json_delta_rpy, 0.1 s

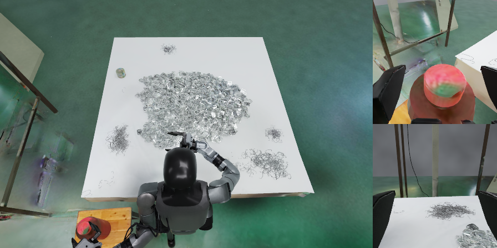R 258 75 194, 6 98 21, 100 -6 0, 82. L -137 433 107, 67 72 -17, 74 -67 5, 81. Camera -153 3 1126, 48 -1 -88, 1 -100 2

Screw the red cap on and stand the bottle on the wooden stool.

{"left": {"position": {"x": 0.1, "y": 0.4, "z": -0.7}, "rotation": {"roll": 0.1, "pitch": 0.1, "yaw": -0.1}, "grip": 1.00}}
